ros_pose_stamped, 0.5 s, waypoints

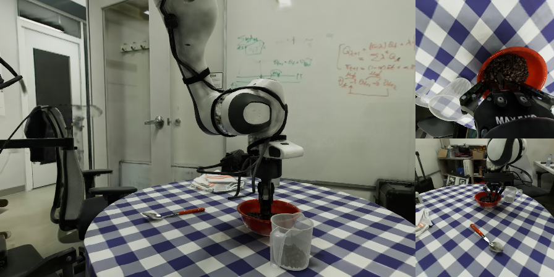R 592 -103 35, 0 -1 -100, 89 46 0, 19. Camera 40 -391 294, 75 65 -8, 66 -76 0
pose: {position: {x: 0.5915, y: -0.1032, z: 0.0352}, orientation: {x: 0.520, y: 0.854, z: -0.003, w: 0.002}}
gripper: {position: 0.0189}

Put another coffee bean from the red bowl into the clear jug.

pose: {position: {x: 0.5923, y: -0.1025, z: 0.0300}, orientation: {x: 0.517, y: 0.856, z: 0.001, w: 0.000}}
gripper: {position: 0.0181}
